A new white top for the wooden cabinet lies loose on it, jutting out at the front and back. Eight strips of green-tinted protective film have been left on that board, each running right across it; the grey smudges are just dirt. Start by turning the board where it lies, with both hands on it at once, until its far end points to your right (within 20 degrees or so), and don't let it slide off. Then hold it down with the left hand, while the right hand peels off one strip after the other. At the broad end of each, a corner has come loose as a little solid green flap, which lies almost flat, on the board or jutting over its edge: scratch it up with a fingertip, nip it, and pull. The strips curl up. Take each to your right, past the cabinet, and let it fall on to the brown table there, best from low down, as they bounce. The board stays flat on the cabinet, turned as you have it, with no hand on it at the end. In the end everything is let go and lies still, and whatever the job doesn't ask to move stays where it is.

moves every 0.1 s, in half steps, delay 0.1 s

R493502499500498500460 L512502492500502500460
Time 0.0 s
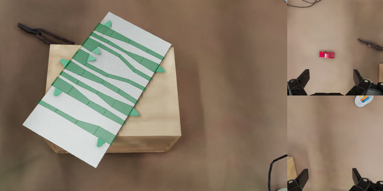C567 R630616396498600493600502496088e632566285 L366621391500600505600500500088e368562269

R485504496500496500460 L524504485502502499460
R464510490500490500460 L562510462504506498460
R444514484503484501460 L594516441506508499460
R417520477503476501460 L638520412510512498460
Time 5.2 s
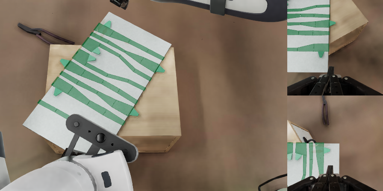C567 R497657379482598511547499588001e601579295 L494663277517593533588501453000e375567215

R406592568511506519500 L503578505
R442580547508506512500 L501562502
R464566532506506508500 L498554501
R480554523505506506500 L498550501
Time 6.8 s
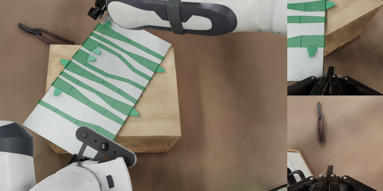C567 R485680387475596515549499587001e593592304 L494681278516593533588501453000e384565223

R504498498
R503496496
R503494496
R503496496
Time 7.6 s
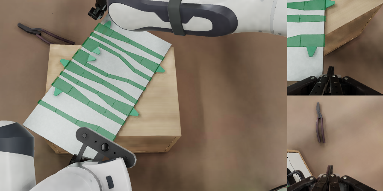C567 R485680387475595516549498587001e593591304 L494681278516593533588501452000e384565223

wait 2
R504500498 L497498499500502500500
R506500499497502499500 L496498500
R522500499495508498500 L486498502496508502500
R537500498494512496500 L477498507495512503500
R557500494489516496500 L464498512491520504500
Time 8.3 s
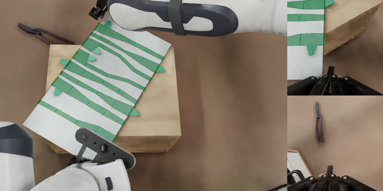C567 R487680388476596516551498586001e594590303 L493681278517593533587502451000e383564224

R573500486487520495500 L456502514489524505500
R587498484483526492500 L449504513485530509500
R599500480480530490500 L448506511483534510500
R605500473477534489500 L447504509482538513500
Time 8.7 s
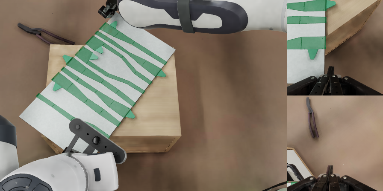C567 R497680388480597515561501579001e597587302 L487681280517595526580502440000e378563226

R606500468476536487500 L446506507481540516500
R607500464478538486500 L444504508482542517500
R606500457478540486500 L445504510480544518500
R602500450480540485500 L446504512481544520500
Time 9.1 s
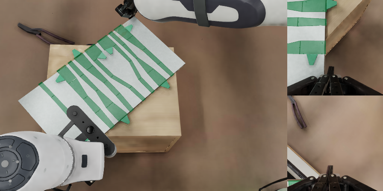C567 R512680386489599509576503565001e601582299 L480681283515597517567503426000e375562229

R601502446480540485500 L447502514481544520500
R597500439481540487500 L449502515481544520500
R596500436483540488500 L456500514481544520500
R593498430486538493500 L462498513482540517500
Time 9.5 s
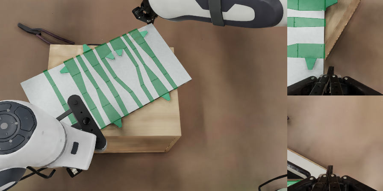C567 R526681381497600504588501548001e605577294 L472683287507599509551504414000e374561232

R591496425489538496500 L468496513483538517500
R585496418493538499500 L478494510486530513500
R579494414496538500500 L485494507490524511500
R565494421499532503500 L491494504491516509500
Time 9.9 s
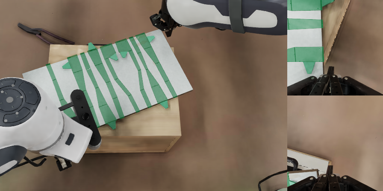C567 R539681372500600501596500529001e611571287 L468683289502600504539503408000e374561235

R556496425499530503500 L492494502493512508500
R542496439500524504500 L494492501494510505500
R533498447500520504500 L494492501494508505500
R520498462500514504500 L494492501495508504500
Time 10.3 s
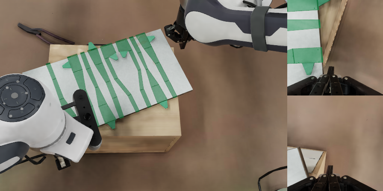C567 R547681363500600501599500516001e615566278 L468683289501600503536503407000e375561236

R511498473500510504500 L494492501495506504500
R501498484500504504500 L496492502495504503500
R495498494 L498496501
R490498498
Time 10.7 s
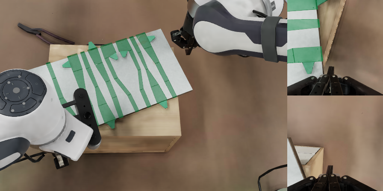C567 R550680360500600501599500512001e617564274 L467682290499600501534501406000e375560236

R489500501
R489500501
R489500501
R489500501
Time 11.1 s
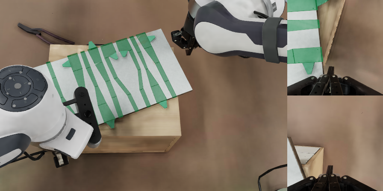C567 R550680360499600501599500511001e617564274 L467682290499600501534501406000e375560237

R491500500
R491500500
R494500501
R496500502
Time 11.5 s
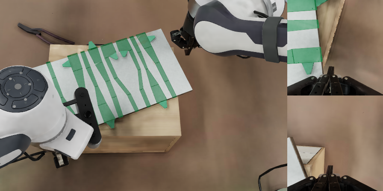C567 R549680360499600501599501511001e617564274 L467682290499600501534501406000e375560237

hold
hold
hold
hold
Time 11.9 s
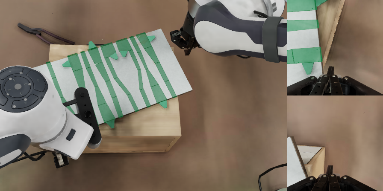C567 R549680360498600501599502512001e618564274 L467682290499600501534501406000e375560237

hold
hold
hold
hold
hold
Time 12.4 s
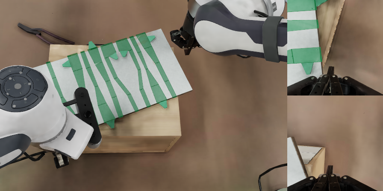C567 R549680360498600501599502512001e617564274 L468682289500600500534500406000e375560237

hold
hold
hold
hold
hold
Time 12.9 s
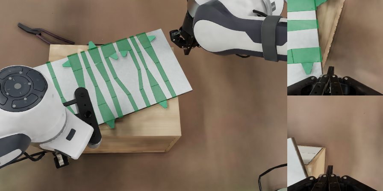C567 R548680360498600501599502512001e617564274 L468682289500600500534500406000e375560236

hold
R501484497499498498500 L500486500
R501470497499494498500 L500474500
R499432487499486498500 L501442502
R498398477499478498500 L499412503
R478406420499470498500 L505408511505496496500
R461426368499464498500 L508418518510494489500
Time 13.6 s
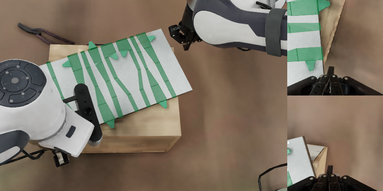C567 R546671359498600500598502521001e618563271 L469674290501600501535501406000e373561233

R458476348501466497500 L511442524518484476500
R465518349501470497500 L510462526523476469500
R493544395501482497500 L511478533528468461500
R512554446502490499500 L507488534533464458500
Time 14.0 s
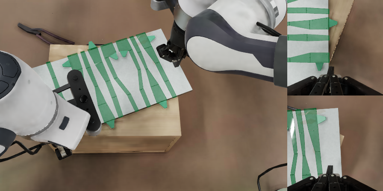C567 R536669338498600499593502537001e619561263 L473667294514598510544503410000e368562227

R520544482 L505494535534462455540
R519532498 L505494535534462455540
R513524500 L507494534534462455540
R511522504 L508492536535462457540
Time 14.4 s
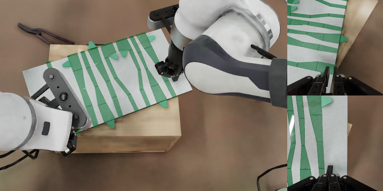C567 R538674336499600499592502538001e620561262 L477667299533590529560503420021e365565219

R511520504 L506492537532464461535
R511520504 L504492538530466464526
R511516504 L500494529521476475517
R512516503 L496494520513484485508
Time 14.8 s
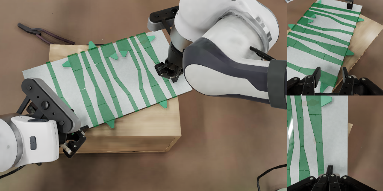C567 R537675336498600499592502538001e619561262 L479666303543577546573501431057e367567214

R512516501 L496494511508492494500
R512516501 L497492508505496496500
R512516501 L498494505505496497500
R512516501 L498496505
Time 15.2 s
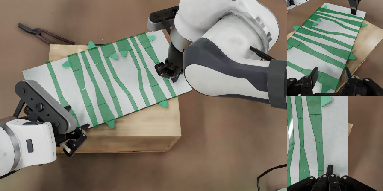C567 R537675336498600499592502538001e619561262 L478666304544575549574500433057e369568211

R512516501 L497498504
R513516500 L499498503
R513516499
R513516499
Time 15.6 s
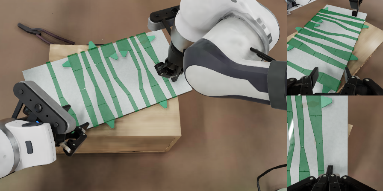C567 R537675336498600500592502538001e620561262 L478666304543574551575501434057e369569210

R513516499
R513516499
R513516499
R512516503
R513516505501498497500
R512516512501492497500
R511516519501488497500
R509516533501482497500
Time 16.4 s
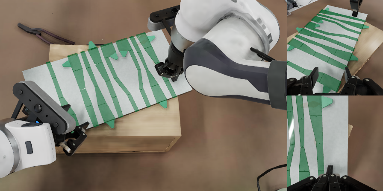C567 R537675336497600500591502541000e619561262 L478665304543574551575501434057e369569210

R505516544501478497500
R500516557501474497500
R495516564500470496500
R488516569500468496500
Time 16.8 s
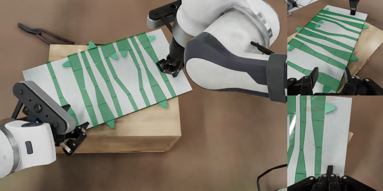C567 R538675341497600500586503551000e619562264 L478665304543574551575501434057e369569210

R486516569500468496500
R500500500500500500500
R500500500500500500500
R505500487
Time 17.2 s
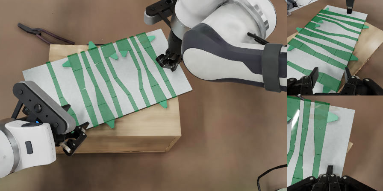C567 R537675344496600500583503555000e618562266 L478665304543574551575501434057e369569210

R505500487
R505500487
R505500487
R505500487
R505486487
R504472489499506498500
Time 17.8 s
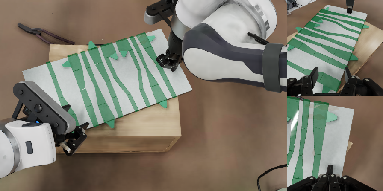C567 R537675343496600500584503555000e618562266 L478666304543574551575501434057e369569210

R489452518499512498500
R475434547500516496500
R452438600500520496500
R432454648499524494500
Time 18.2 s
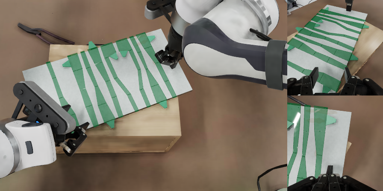C567 R534669346495600501587504549000e617563269 L478666304543574551575501434057e369569210

R423482680497524493500
R418506693494526492500
R437540653494518492500
R454562610496512491500
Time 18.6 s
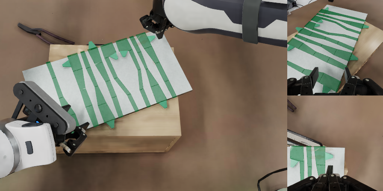C567 R525668369495600501592504540000e610569283 L478666304543574551575501434057e369569210

R474566563497506493500
R485554534498504492500
R491534524502502495500
R496540515504502494500
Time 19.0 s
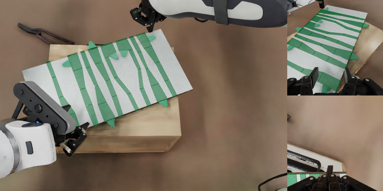C567 R522677375496600499593504538000e605576294 L478666304544574551575501434057e369569210

R496532515504502494500
R498516514504502494500
R503500512506502495500
R508490507506504495500
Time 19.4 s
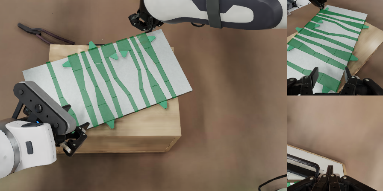C567 R521682374497600497593504537000e604578295 L478666304544574551575501434057e369569210

R514490502507506497500
R521490497507506497500
R529488491506508495500
R536486488506508495500
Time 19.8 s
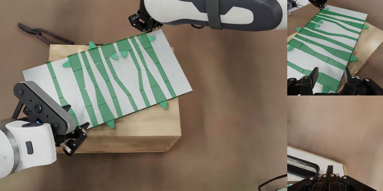C567 R522683374497600498593504535000e604577295 L478666304544574551575501434057e369569210

R540484486505508496500
R542484485505508496500
R540484486505508496500
R538484487504508498500
